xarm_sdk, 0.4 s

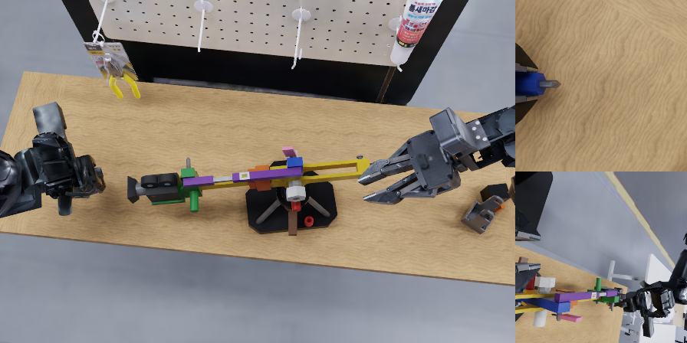R 415 -152 417, -28 78 -55, 94 33 -1, 23. L 441 360 187, 14 3 -99, 46 -89 4, 22. Camera 136 -7 1164, 36 4 -93, 11 -99 0
right.set_servo_cartesian([415.4, -152.2, 417.3, -179.0, -56.4, 108.4])
right.set_gripper_position(186)
left.set_servo_cartesian([440.8, 360.0, 187.0, 177.8, -7.9, 27.7])
left.set_gripper_position(174)

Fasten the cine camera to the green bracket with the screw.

right.set_servo_cartesian([415.5, -152.5, 417.6, -179.0, -56.3, 108.4])
right.set_gripper_position(189)
left.set_servo_cartesian([399.8, 322.1, 184.5, 175.6, -24.5, 25.2])
left.set_gripper_position(0)
